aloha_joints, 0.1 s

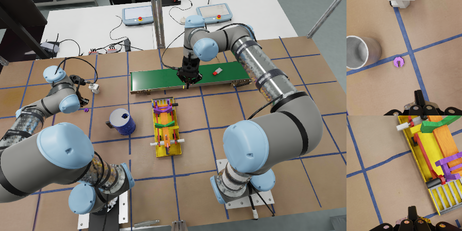R joints 99 -79 86 -84 -84 -150, 472 -130 258, -23 9 -97, 34 94 0, 0. L joints -67 -93 -119 -48 96 41, 497 474 149, 11 12 -99, -28 -95 -15, 0. Camera -36 -11 1019, 42 -3 -91, -11 -99 -2
[-1.173, -1.632, -2.078, -0.840, 1.668, 0.714, 0.00, 1.735, -1.379, 1.508, -1.470, -1.461, -2.623, 0.00]

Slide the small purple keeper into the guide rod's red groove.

[-1.149, -1.648, -2.071, -0.835, 1.680, 0.713, 0.00, 1.735, -1.379, 1.508, -1.470, -1.461, -2.623, 0.00]
